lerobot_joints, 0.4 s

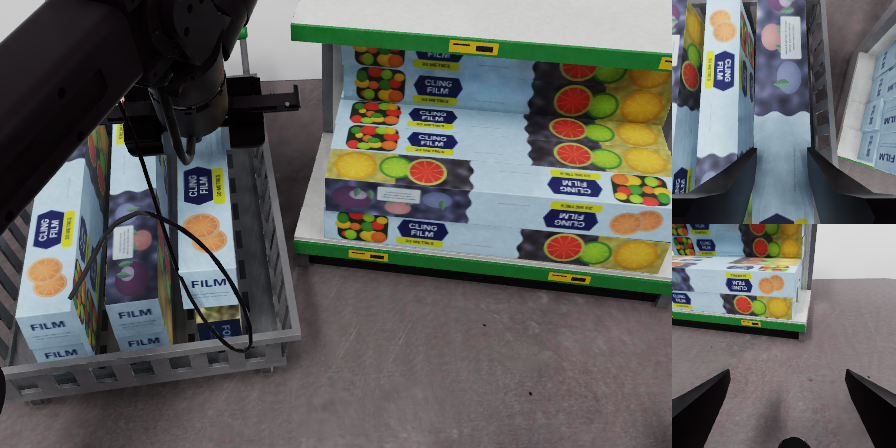R joints -3 5 0 -9 -2 0, 240 -314 111, 97 -4 -26, -4 -100 -1, 92. L joints -28 132 140 -68 -18 -27, 508 95 180, 53 5 -84, 6 -100 -1, 37. Camera -48 18 617, 71 -6 -70, -8 -100 0
{"right_j1.pos": -3.3, "right_j2.pos": 5.3, "right_j3.pos": 0.4, "right_j4.pos": -8.9, "right_j5.pos": -1.5, "right_j6.pos": 0.2, "right_grip.pos": 100, "left_j1.pos": -28.3, "left_j2.pos": 132.4, "left_j3.pos": 139.6, "left_j4.pos": -68.3, "left_j5.pos": -17.9, "left_j6.pos": -26.6, "left_grip.pos": 40}

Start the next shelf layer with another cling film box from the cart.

{"right_j1.pos": -3.3, "right_j2.pos": 5.3, "right_j3.pos": 0.4, "right_j4.pos": -8.9, "right_j5.pos": -1.5, "right_j6.pos": 0.2, "right_grip.pos": 100, "left_j1.pos": -29.5, "left_j2.pos": 127.9, "left_j3.pos": 131.6, "left_j4.pos": -63.1, "left_j5.pos": -19.0, "left_j6.pos": -24.4, "left_grip.pos": 0}
